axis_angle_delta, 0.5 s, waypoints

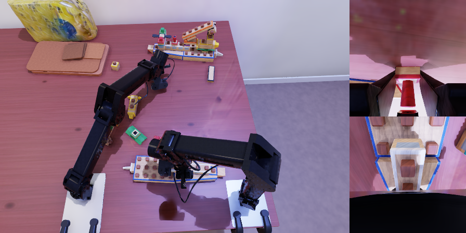R 94 -86 55, -1 -28 -96, 100 -2 0, 31. L 609 106 14, 67 21 -71, -31 95 0, 31. Camera -110 -43 851, 47 2 -88, 4 -100 0

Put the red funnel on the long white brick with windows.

right position: 0.0 0.2 1.4; rotation: -0.97 0.23 0.05 2.6; gripper: 0.0
left position: 0.0 0.0 0.0; rotation: 0.34 0.86 0.38 0.5; gripper: 0.0
